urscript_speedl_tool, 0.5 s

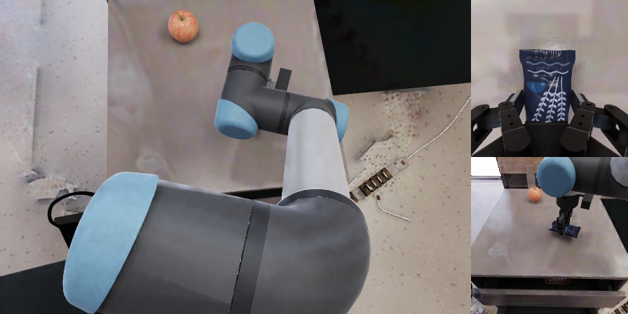R 33 846 389, 0 100 0, -26 0 -96, 58. Camera 889, 0 95 31, 100 0 0

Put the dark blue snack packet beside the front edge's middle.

speedl(in_tool([0.118, 0.100, 0.018, 0.00, 0.00, 0.00]), a=5)
rq_move(200)
